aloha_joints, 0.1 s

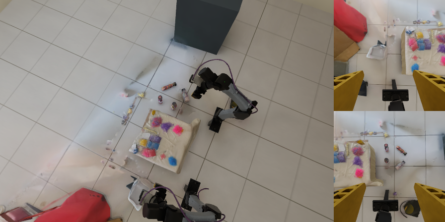R joints -14 77 98 -84 -6 -10, 273 -358 305, 46 0 -89, -3 -100 -1, 93. L joints 12 76 98 -84 5 11, 271 353 308, 48 1 -88, 0 -100 -1, 93. Camera 292 104 1285, 10 -24 -97, -92 -40 1
[0.204, 1.331, 1.708, -1.460, 0.086, 0.188, 1.00, -0.240, 1.353, 1.716, -1.465, -0.107, -0.180, 1.00]

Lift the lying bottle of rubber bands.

[0.204, 1.331, 1.708, -1.460, 0.086, 0.188, 1.00, -0.246, 1.380, 1.706, -1.443, -0.107, -0.205, 0.78]
